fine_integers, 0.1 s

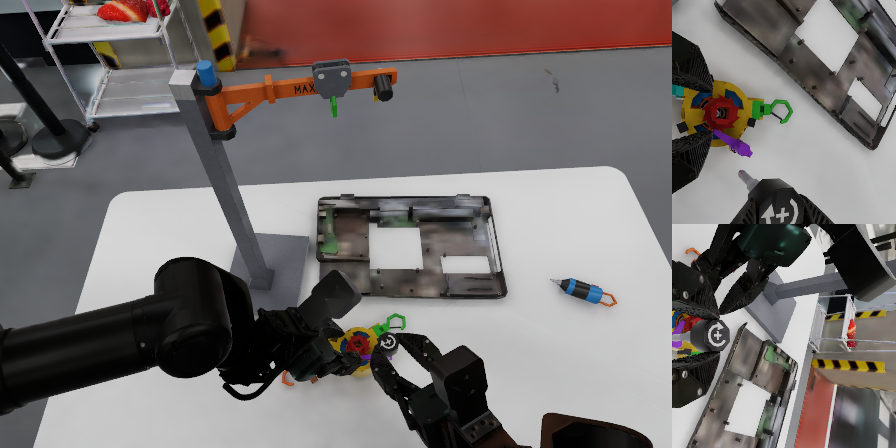R 384 -44 175, 77 42 -48, 47 -88 -2, 30. L 416 21 90, 31 -42 -85, -82 -57 -2, 37. Camera 144 -2 845, 56 5 -82, 1 -100 -5
38431,-4436,17492,-24250,-5941,-14246,2998,41650,2109,8964,24911,-13182,7178,3699

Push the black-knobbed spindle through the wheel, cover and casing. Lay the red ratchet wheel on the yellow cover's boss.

40294,-2411,17906,-24138,-6026,-14253,0,40271,3084,8570,24487,-12608,8043,4004
